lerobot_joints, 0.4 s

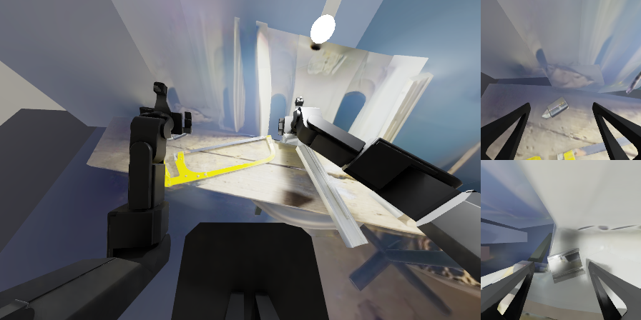R joints -40 26 57 -83 -46 -49 64, 636 -189 0, 43 -4 -90, -9 -100 0, 87. L joints 12 -10 1 109 2 -3 -64, 598 265 124, 83 9 -55, 0 -99 -16, 99. Torso joints 195. Base. Camera 217 24 484, 50 2 -87, 0 -100 -2
{"right_j1.pos": -39.6, "right_j2.pos": 25.8, "right_j3.pos": 56.5, "right_j4.pos": -83.1, "right_j5.pos": -46.5, "right_j6.pos": -48.9, "right_j7.pos": 63.7, "right_grip.pos": 87, "left_j1.pos": 11.6, "left_j2.pos": -10.3, "left_j3.pos": 1.1, "left_j4.pos": 108.7, "left_j5.pos": 1.9, "left_j6.pos": -2.5, "left_j7.pos": -64.4, "left_grip.pos": 99, "t1.pos": 195.3, "forward.pos": 0.0, "left.pos": 0.0, "turn_left.pos": 0.0}

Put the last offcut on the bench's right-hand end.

{"right_j1.pos": -38.6, "right_j2.pos": 25.1, "right_j3.pos": 56.1, "right_j4.pos": -81.0, "right_j5.pos": -46.9, "right_j6.pos": -47.8, "right_j7.pos": 61.9, "right_grip.pos": 88, "left_j1.pos": 11.6, "left_j2.pos": -10.3, "left_j3.pos": 1.1, "left_j4.pos": 108.7, "left_j5.pos": 1.9, "left_j6.pos": -2.5, "left_j7.pos": -64.4, "left_grip.pos": 99, "t1.pos": 195.3, "forward.pos": 0.0, "left.pos": 0.0, "turn_left.pos": 0.0}
